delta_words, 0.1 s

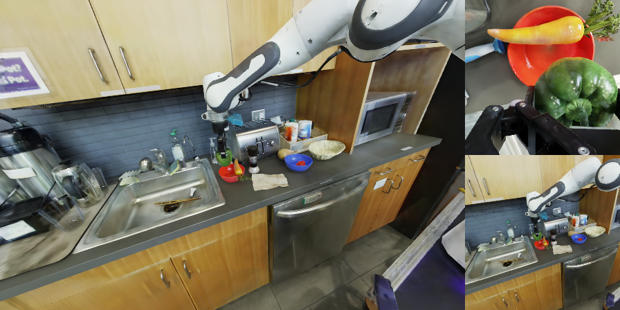R -75 297 646, 0 100 2, 0 2 -100, 79. Camera 600, -5 43 90, 99 12 0

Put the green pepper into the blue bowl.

R right 86 up 31 near 42 tipnear 1 cw 13 close 40
